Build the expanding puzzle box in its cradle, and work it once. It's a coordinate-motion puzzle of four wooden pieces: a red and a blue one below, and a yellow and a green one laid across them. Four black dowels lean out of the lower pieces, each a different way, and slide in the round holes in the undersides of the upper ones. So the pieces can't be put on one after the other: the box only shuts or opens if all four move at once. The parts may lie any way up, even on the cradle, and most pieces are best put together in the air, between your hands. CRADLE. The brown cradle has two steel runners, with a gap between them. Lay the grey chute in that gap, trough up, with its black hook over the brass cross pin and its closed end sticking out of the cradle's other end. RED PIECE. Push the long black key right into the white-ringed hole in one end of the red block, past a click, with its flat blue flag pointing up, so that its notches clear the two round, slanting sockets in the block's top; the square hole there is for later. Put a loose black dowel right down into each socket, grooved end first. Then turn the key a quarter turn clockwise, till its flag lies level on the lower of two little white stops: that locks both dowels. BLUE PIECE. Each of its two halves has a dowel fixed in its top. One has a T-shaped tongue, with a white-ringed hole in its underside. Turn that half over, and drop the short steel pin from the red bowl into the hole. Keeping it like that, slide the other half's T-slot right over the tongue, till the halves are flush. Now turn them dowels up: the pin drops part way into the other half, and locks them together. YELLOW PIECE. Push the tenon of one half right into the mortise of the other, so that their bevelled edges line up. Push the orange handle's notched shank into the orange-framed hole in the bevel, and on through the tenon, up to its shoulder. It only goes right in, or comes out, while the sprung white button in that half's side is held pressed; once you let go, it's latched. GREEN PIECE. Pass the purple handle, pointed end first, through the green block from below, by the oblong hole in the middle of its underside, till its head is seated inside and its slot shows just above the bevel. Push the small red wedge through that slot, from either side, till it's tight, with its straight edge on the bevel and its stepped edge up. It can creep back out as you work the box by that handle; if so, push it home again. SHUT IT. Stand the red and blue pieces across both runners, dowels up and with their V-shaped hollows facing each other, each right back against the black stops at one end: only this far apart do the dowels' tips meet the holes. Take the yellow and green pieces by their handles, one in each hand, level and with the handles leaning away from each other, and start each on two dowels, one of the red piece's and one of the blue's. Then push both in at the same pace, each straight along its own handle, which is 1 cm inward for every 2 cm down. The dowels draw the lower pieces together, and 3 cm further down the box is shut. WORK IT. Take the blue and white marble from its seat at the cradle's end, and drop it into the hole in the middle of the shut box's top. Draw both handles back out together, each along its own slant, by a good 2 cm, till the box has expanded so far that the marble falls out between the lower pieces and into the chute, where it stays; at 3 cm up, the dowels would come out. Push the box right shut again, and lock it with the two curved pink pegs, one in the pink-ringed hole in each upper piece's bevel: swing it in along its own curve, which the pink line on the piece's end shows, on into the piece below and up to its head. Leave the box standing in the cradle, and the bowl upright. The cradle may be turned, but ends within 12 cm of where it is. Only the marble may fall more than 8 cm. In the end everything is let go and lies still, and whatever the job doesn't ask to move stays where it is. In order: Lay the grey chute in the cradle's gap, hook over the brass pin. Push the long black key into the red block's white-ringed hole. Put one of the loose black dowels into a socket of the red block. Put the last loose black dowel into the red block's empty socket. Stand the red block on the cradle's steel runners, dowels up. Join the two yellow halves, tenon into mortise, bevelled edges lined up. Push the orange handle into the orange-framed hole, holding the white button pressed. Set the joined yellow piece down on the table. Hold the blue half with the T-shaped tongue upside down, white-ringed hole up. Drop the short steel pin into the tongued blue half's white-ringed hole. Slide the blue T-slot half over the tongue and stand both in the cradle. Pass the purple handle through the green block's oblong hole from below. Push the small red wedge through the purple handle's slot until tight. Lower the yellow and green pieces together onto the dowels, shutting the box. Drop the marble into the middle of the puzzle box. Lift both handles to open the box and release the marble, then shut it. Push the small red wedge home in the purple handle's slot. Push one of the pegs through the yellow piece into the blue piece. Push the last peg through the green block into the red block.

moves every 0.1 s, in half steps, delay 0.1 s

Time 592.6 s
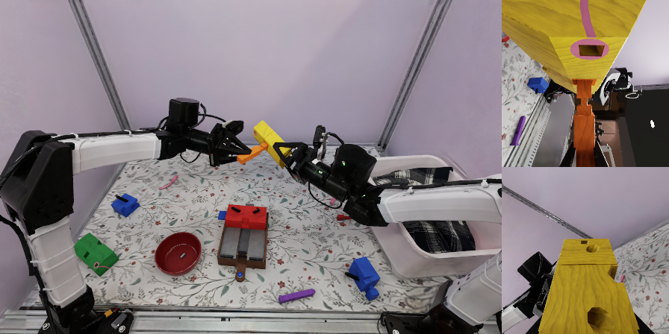C540 R517592376429493570533584543060 L497591366595508471504401487015

R409508382503434496490 L510496547513468495490
R409508382503434496490 L510496547511468496490
R409508382503434496490 L510496547512468498490
R409508382503434496490 L510496547512468498490
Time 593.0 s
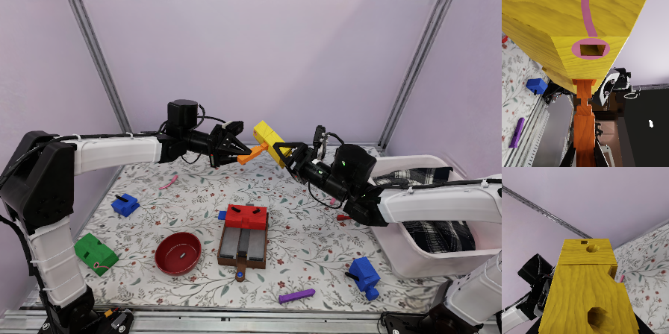C540 R517592376429493570534584543060 L497591366596506471502401487015

R409508382503434496490 L510496547512468498490
R409508382503434496490 L510496547512468498490
R409508382502434495490 L510496547512468498490
R409508382502434495490 L510496547512468498490
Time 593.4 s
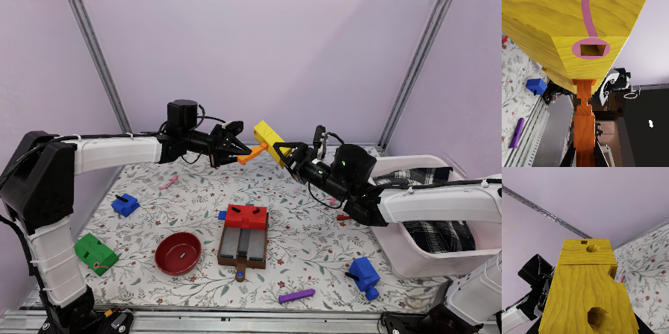C540 R517592376429492570534584543060 L497591366596506471502401486015

R409508382502434495490 L510496547512468498490
R409508382502434495490 L510496547511468499490
R409508382502434495490 L510496547511468499490
R409510382502434495490 L510496547511468499490
R500500500500500500490 L500500500500500500490
hold
R497500495 L498500501
R494500494
R494500494 L497500502
R494500494 L496500505
R494500494 L496500505501504502490
R494500494 L494500506501506502490
R494500494 L492500507501508502490
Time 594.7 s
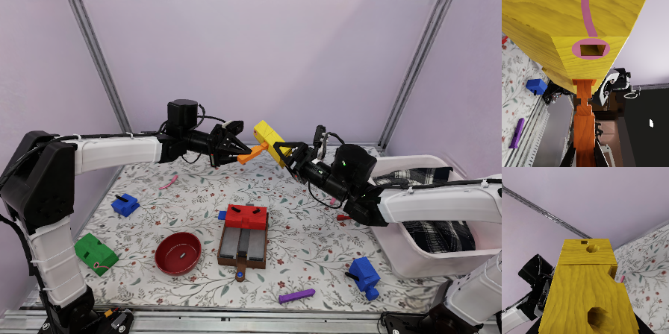C540 R517592377429492570534584543060 L497591367595506471502401486015

R492502491 L490502506501510502490
R492504491 L489504504499510503490
R491506491499494498490 L487504505499510503490
R491508491498494497490 L487508505497510504490
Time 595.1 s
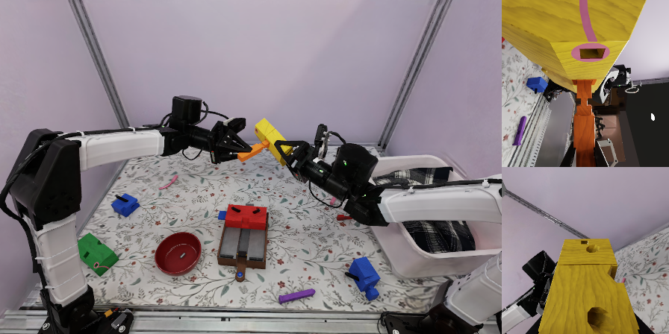C540 R518591377430491571533584544060 L497590368594507466501401483015

R490510490498494497490 L484508504497510504490
R490512490498494497490 L486510503496508505490
R488512491498492497490 L485510502495506503490
R488512491498492497490 L484512500
